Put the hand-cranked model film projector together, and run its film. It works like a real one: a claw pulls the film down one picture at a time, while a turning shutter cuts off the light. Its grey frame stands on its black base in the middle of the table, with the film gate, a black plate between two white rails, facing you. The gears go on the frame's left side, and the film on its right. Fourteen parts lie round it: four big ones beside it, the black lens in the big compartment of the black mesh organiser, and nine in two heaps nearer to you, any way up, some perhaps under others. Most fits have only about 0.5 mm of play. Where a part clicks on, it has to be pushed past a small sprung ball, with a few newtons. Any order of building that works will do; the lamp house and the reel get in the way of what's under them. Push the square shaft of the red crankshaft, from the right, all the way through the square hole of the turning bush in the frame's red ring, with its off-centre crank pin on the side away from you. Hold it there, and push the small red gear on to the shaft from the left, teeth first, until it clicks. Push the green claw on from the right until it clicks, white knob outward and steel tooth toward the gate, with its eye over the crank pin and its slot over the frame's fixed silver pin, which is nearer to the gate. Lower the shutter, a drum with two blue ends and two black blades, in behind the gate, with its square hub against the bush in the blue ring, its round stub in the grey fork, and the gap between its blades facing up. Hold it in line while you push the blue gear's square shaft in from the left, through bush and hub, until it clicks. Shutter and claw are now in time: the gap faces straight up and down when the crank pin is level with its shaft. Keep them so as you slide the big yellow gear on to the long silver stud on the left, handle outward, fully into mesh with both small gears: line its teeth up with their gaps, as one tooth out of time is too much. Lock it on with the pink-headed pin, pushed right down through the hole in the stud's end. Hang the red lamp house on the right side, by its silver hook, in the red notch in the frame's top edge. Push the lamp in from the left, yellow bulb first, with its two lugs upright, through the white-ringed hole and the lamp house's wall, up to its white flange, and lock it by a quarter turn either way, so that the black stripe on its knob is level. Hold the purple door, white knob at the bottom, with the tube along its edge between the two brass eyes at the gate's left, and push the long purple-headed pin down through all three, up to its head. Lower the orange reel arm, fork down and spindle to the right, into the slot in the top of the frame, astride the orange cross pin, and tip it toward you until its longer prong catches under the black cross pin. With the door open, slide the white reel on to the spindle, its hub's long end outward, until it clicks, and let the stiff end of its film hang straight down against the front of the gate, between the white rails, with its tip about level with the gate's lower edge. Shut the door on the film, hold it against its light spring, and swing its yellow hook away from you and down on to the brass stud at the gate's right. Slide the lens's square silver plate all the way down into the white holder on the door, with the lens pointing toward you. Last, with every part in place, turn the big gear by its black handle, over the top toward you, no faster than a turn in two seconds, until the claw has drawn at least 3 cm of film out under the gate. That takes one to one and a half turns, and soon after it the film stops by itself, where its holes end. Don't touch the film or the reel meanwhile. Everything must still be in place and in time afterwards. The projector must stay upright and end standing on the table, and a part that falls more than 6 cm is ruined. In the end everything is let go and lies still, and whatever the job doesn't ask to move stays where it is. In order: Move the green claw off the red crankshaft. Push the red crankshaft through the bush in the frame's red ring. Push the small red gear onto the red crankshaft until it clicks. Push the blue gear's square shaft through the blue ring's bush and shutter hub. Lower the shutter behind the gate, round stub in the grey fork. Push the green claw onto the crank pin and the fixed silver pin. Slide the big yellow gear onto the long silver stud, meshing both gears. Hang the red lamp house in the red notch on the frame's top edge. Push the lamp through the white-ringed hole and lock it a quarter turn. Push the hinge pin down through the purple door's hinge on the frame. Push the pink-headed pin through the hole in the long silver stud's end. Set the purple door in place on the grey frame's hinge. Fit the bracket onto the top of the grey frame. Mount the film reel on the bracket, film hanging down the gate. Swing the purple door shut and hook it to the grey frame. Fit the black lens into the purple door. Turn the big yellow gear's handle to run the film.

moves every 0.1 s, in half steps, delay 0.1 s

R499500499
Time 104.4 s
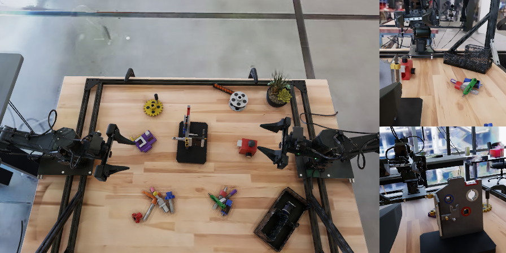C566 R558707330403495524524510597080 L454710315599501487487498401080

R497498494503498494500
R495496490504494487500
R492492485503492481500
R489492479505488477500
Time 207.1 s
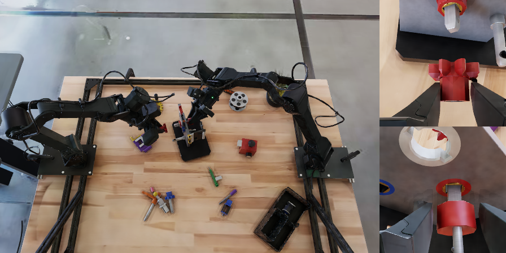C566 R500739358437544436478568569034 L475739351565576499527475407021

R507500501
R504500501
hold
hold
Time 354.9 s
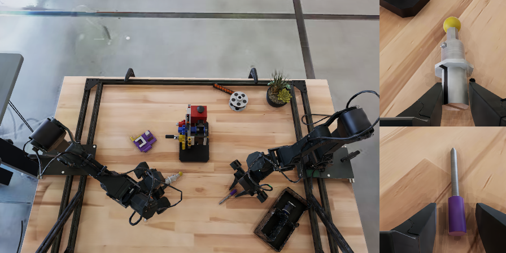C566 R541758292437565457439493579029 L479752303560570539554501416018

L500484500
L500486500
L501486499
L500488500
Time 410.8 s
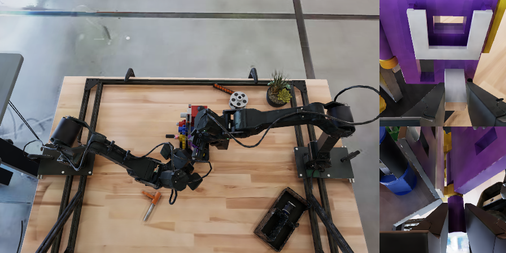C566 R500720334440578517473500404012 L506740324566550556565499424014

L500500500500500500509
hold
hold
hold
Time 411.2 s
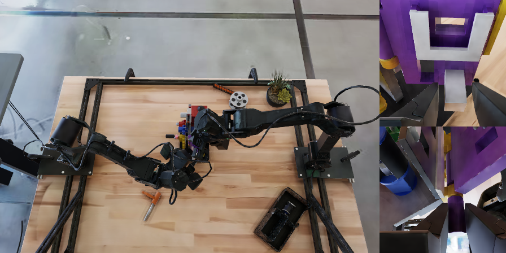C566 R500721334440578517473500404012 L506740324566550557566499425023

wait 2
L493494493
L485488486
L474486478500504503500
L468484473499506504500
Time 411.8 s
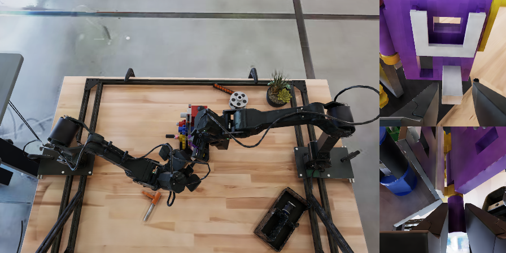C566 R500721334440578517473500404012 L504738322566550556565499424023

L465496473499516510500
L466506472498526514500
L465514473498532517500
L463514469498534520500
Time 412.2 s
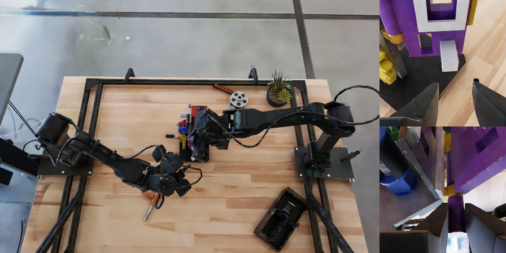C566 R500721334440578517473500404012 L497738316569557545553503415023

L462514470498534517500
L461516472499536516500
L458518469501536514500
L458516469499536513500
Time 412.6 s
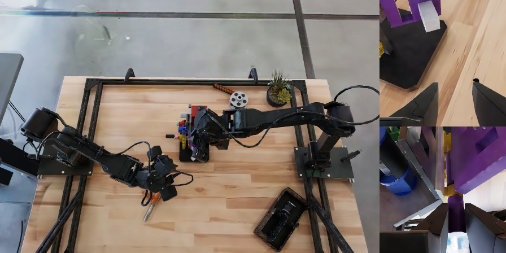C566 R500721334440578517473500404012 L489741310570566527530506405023

L455516469498536511500
L452516469498538511500
L452516469499538510500
L451516468498538509500
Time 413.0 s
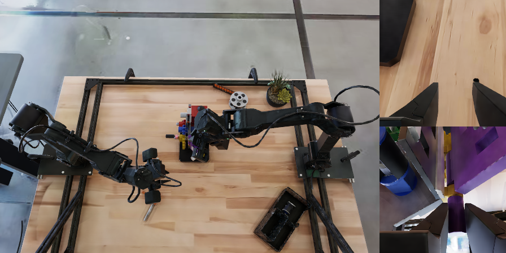C566 R500721334440578517473500404012 L481744305569571510508505400023

L449516470499536507500
L449516470499536507500
L449514472499536504500
L457512476497530503500
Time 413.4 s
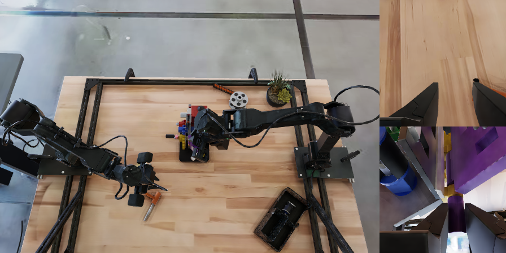C566 R500721334440578517473500404012 L469747298565575489480503402023

L465510482499524501500
L481504491499512501500
L486504492499510501500
L484504491500512500500
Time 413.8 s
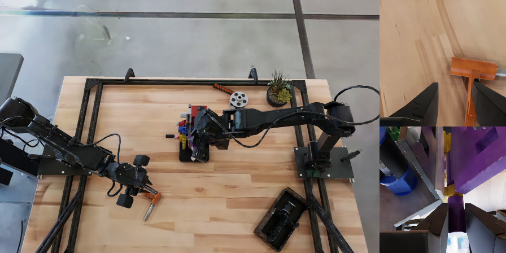C566 R500721334440578517473500404012 L464748295562576480469501405023

L481506491500512500500
L484504494500510500500
L488502495499508501500
L491502495499506501500
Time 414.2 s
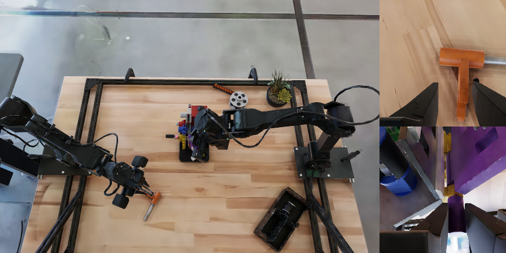C566 R500721334440578517473500404012 L461749294560576475462500408023

L490502496500506500500
L490502496500506500500
L490502496500506500500
L494504497
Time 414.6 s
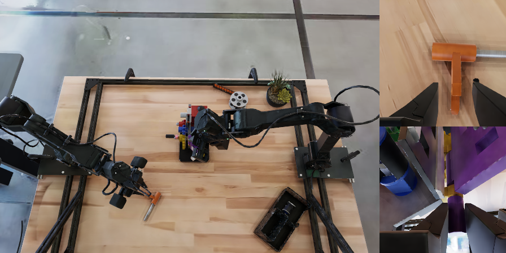C566 R500721334440578517473500404012 L459749293559576473458500409023

hold
hold
hold
hold
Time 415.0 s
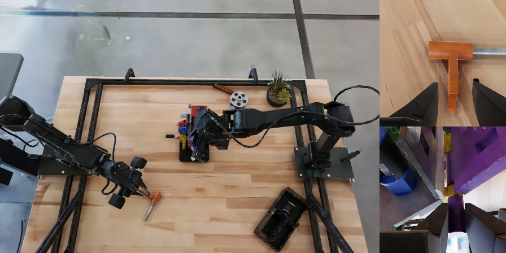C566 R500721334440578517473500404012 L459749293559576472458500409023

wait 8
L510510495501502501500
L518522489
L514518491
L511514494501500501500
L511516494
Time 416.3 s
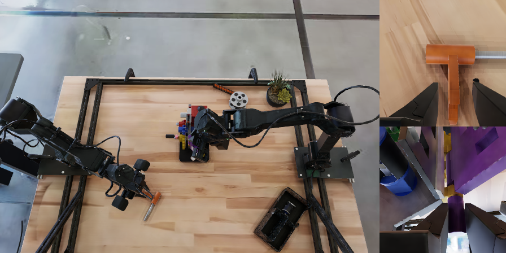C566 R500721334440578517473500404012 L461753292558577472456500410023

L512516492
L511512494
L507506495
L504506498
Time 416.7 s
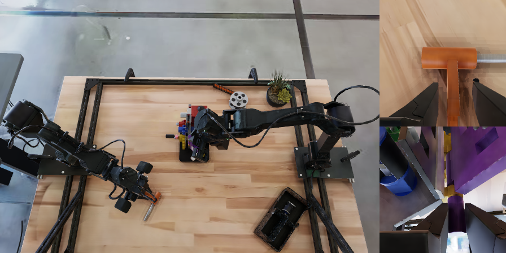C566 R500721334440578517473500404012 L463755290557577472456500410023

L506506500
L507508498
L506508497
L506508497
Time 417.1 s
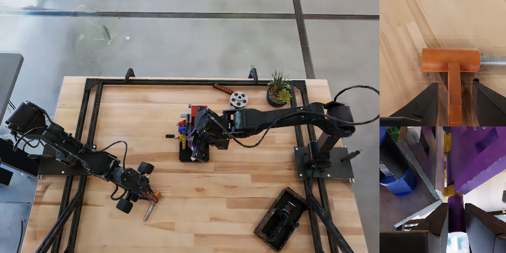C566 R500721334440578517473500404012 L464757290557577472456500410023

L504506498
L503504500
hold
hold
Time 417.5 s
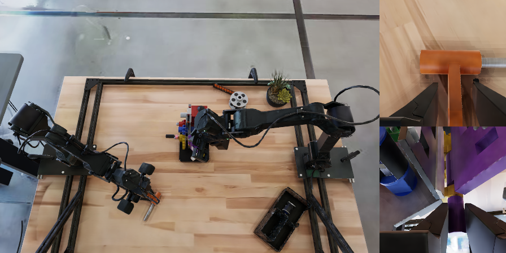C566 R500721334440578517473500404012 L465758290557577472456500410023

hold
L499500499501502501476
L500500500500502500476
L500500500500500500487
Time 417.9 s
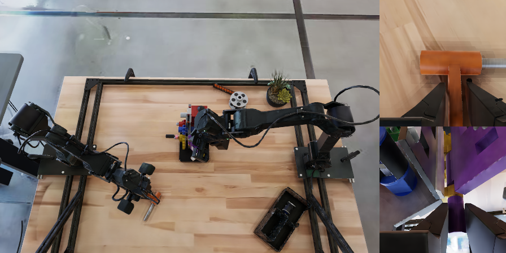C566 R500721334440578517473500404012 L465758290557577472456500410008

L500500500500500500493
L500500500500500500493
L500500500500500500493
hold
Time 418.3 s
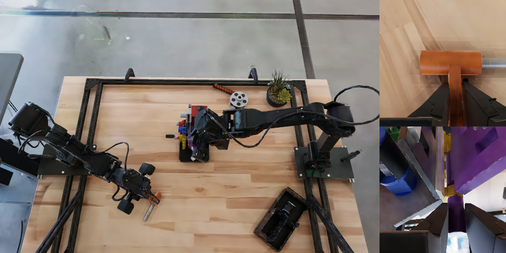C566 R500721334440578517473500404012 L465758290557577472456500410008

hold
L500488500
L500476500
L500442500
L497416500
L497440500
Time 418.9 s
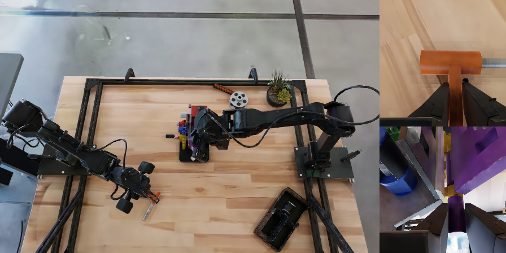C566 R500721334440578517473500404012 L465750290557577472456500410008

L500480500
hold
hold
hold
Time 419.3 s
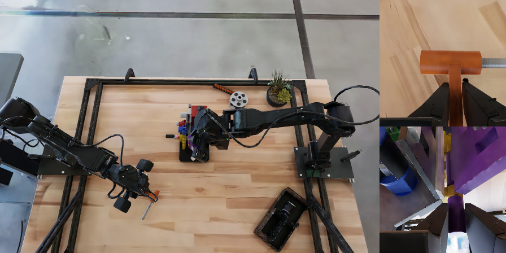C566 R500721334440578517473500404012 L465745289557577472456500410008

hold
L489494509492496506493
L469482528474488519493
L449470537459482530493
L452476529463484526493
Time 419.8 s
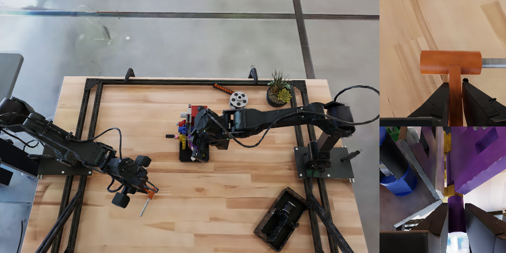C566 R500721334440578517473500404012 L460742294551579465465482408008

L475488510481494512493
L494498500
hold
hold
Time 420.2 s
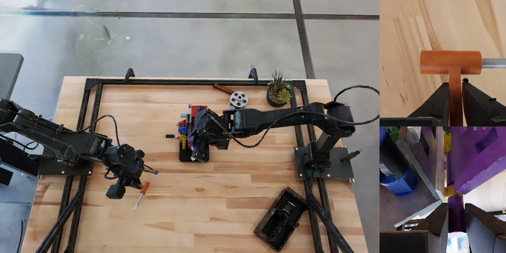C566 R500721334440578517473500404012 L456740295548578460469472409008

hold
R500500500500500500514
R500498500500500500513
R500498500500500500511
hold
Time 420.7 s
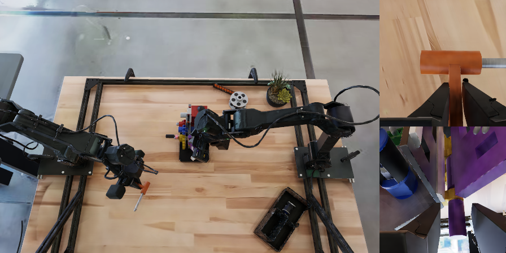C566 R501721334441579517473501404023 L457740295548578460469472409008

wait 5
R503490500
R508478497
R508476497
R510476498
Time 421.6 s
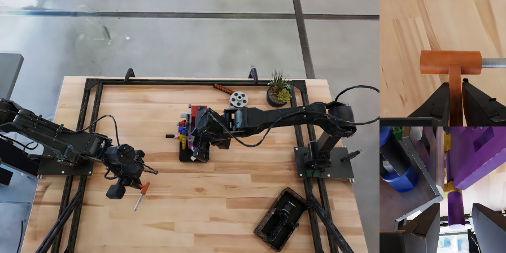C566 R502718333440579517474500404023 L457740295548578460469472409008

R510474498
R508476497
R504488498
R501496499
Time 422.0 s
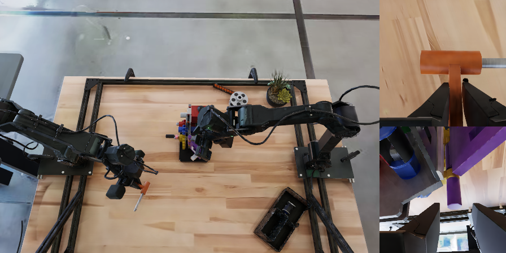C566 R503714333440578517474500404023 L457740295548578460469472409008

hold
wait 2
L504496498497498503493
L514484497488494508493
L529466492475488515493
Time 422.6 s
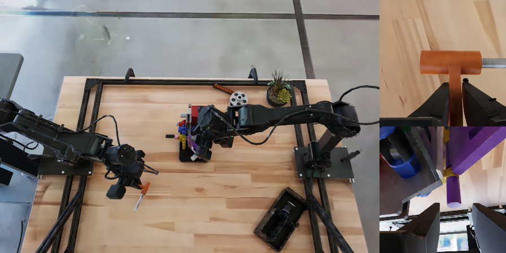C566 R503714333440578517474500404023 L458739295547578458471469409008

L544452491463482523493
L556440495453480527493
L567432501446478532493
L570428510445478533493
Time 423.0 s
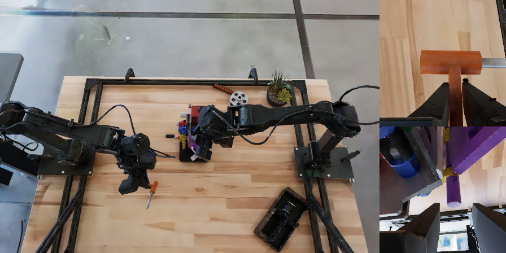C566 R503714333440578517474500404023 L467730294542572445489444418008

L570428518446478532493
L566432526449480529493
L555442529454482526493
L541454527465488520493
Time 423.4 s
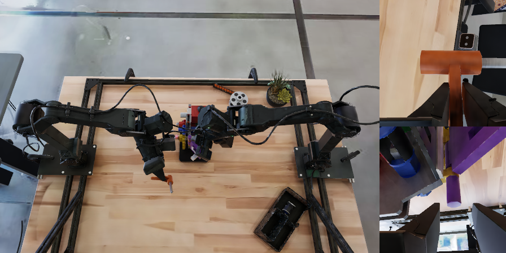C566 R503714333440578517474500404023 L481716297539557428516419444008

L526474519478492512493
L512488508490498505493
hold
hold
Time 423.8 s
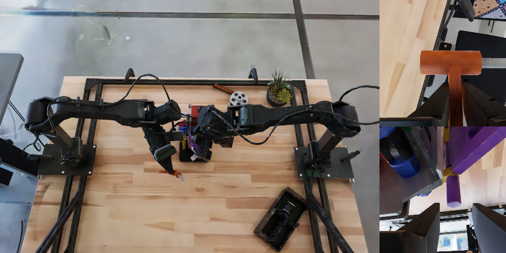C566 R503714333440578517474500404023 L486712301539550422525413457008

hold
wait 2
R498502493
R500502470506504500500
R503504446511508500500
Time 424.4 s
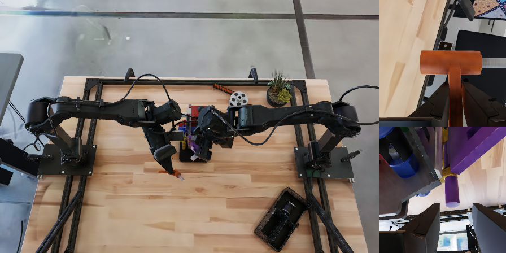C566 R503714331440578518473502404023 L486712300539550422525413457008

R510504425517512499500
R516500412520512505500
R520492407523512510500
R525484408522512515500
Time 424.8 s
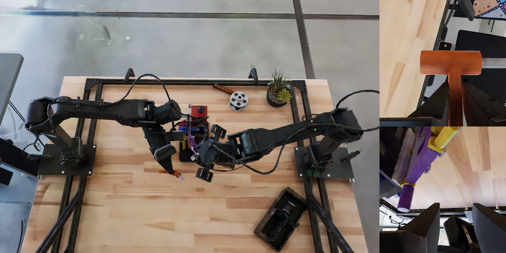C566 R506713314440572533466514407023 L486712300538550422525413457008

R528480420520510516500
R524482435516506515500
R515488460509504511500
R508496486
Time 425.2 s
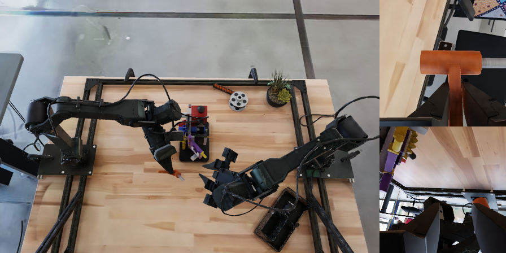C566 R510710301435562543460521411023 L486712300538550422525413457008

R503500497
hold
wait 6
R491494495504500504500
R469478480515504516500
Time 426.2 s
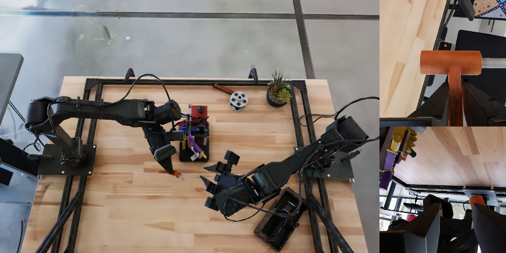C566 R510709300434560545459521411023 L486712300538550422525413457008

R450458462523510532500
R448448453526514540500
R463452452523516537500
R480468465515512525500
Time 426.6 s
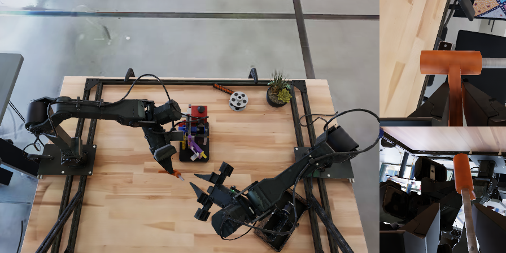C566 R501702293427538556449525417023 L486711300538550422525413457008

R492486485506506511500
R497498497
hold
hold
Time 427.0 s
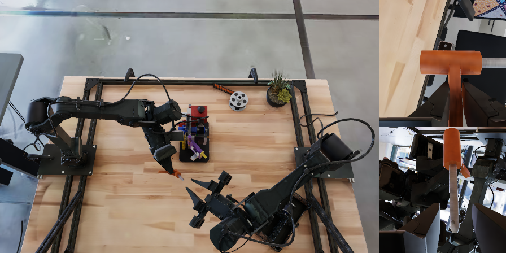C566 R500699290426529561444525421023 L486711300539550422525413457008

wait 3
R493502505
R486504509
R485504511499502501500
R486504509
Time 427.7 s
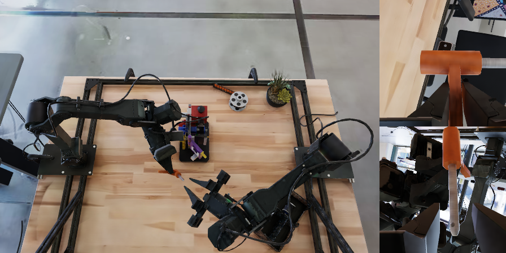C566 R498699291426529561444524421023 L486711300539550422525413457008

R492504506
R492502506499502499500
R492502506
R490502507
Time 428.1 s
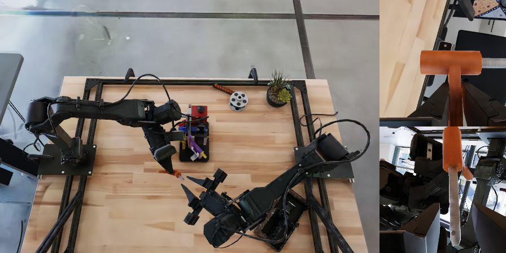C566 R496700292427529562442523422023 L486711300538550422525413457008

R492504506
R492504506
R492504506
R493504505
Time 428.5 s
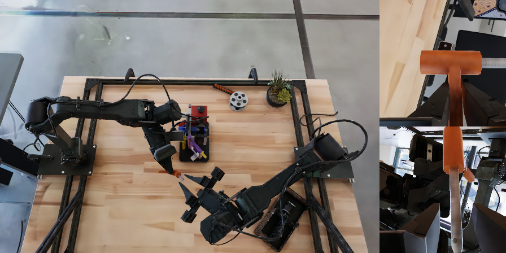C566 R494701294428529562442523422023 L486711300538550422525413457008

R493502505
R493502505
R493502505
R493504505
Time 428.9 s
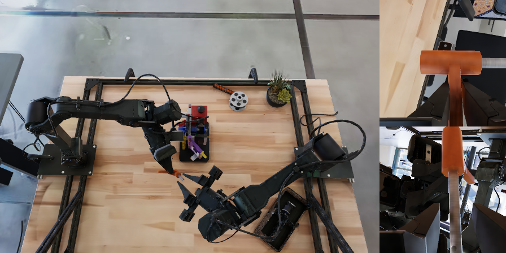C566 R493701295428530562442523422023 L486711300538550422525413457008

R493504505
R493502505
R495504506
R497502503
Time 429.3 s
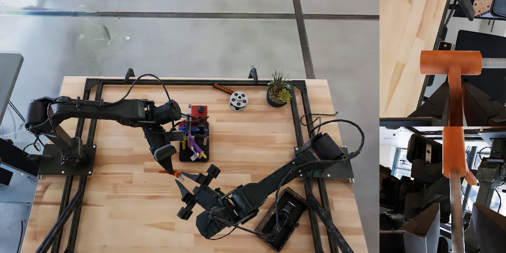C566 R492702296428530562442523422023 L486711300538550422525413457008

hold
hold
hold
hold
R500500500500502500476
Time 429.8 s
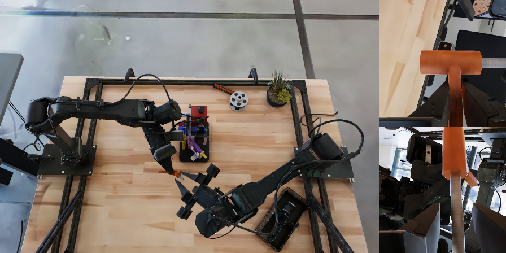C566 R491702296428530562442523422023 L486711300538550422525413457008

R500502500500502500476
R499500499500500500487
R500500500500500500493
R500500500500500500493
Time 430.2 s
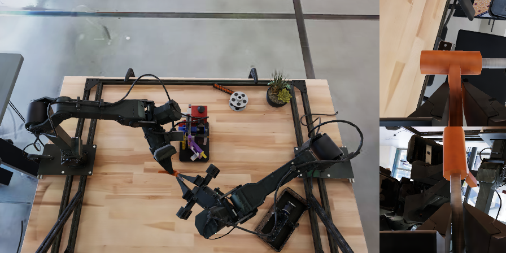C566 R491702296428530563442523422008 L486712300538550422525413457008

R500500500500500500493
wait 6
L499500499500500500514
L500500500500498500510
L500500500500500500508
hold
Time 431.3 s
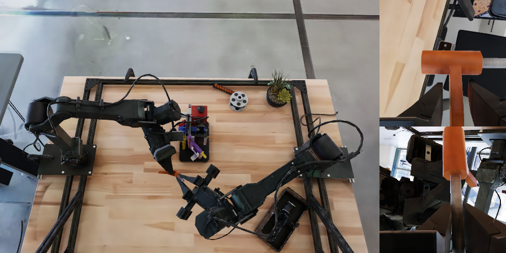C566 R491702296428530562442523422008 L486712300539550422525413457017

hold
hold
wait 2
L491492513
L485486525
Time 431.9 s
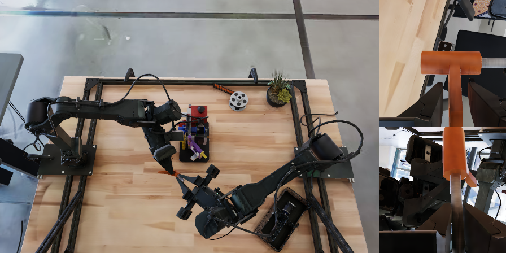C566 R491702296428530562442523422008 L486711301538550422525413457017

L486484527
L494488516
L496490513
L493492513
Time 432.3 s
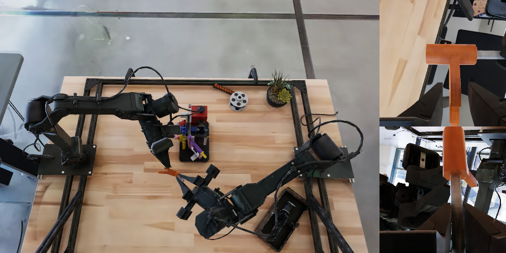C566 R491702296428530562442523422008 L484709305539550422525413457017

L492492514
L493492510
L495492509
L496492507
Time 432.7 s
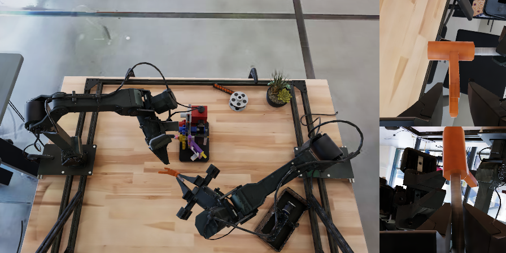C566 R491702296428530562442523422008 L482707307538550422525413457017

L498494509
L498494509
L497496506
L497498503
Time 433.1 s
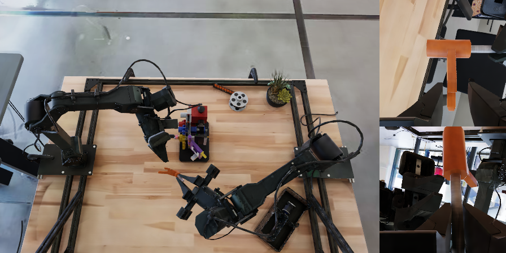C566 R491702296428530562442523422008 L482706309539549422525413457017

hold
hold
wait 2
R510500501485504508493
R519502503471506514493
